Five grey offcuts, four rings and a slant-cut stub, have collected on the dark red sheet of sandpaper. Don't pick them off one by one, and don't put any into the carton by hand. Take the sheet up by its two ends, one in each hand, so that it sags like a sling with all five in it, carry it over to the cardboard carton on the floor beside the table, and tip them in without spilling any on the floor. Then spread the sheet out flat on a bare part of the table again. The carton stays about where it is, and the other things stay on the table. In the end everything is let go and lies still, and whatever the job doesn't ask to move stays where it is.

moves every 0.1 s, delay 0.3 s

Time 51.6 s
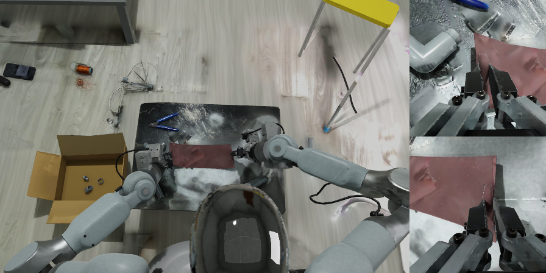C565 R531811374457586528590541511009e633711305 L472810375523573565596473496009e390745262

R506508500e499496503 L503507499
R506508501500500498493 L503507499
R505506502 L502506499
R503503502500499499514 L501504499499500499514
R502501501500500500511 L501502499499500499510
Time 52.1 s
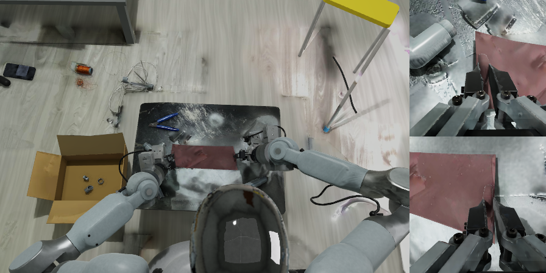C565 R534815374459587528591539511009e633711305 L473813375523573565596473496009e391746262

R501500501500500500509 L500501499500499500508
hold
hold
hold
hold
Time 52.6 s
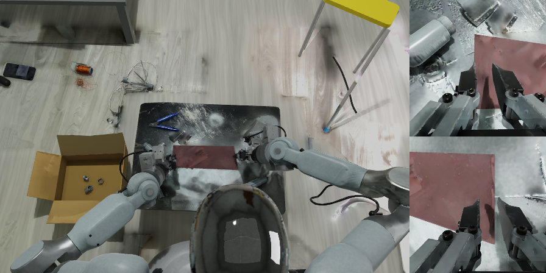C565 R534815374460587528591539511018e632711305 L473814375523573565596473497017e392747262

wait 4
R503491498500500500540 L497491498500500500540
R505482495500500500540 L494482495500500500540
R509470493500500500540 L491469494500500500540
R509461491500500500540 L490462492500500499540
R509460492501500500535 L491460493501501499536
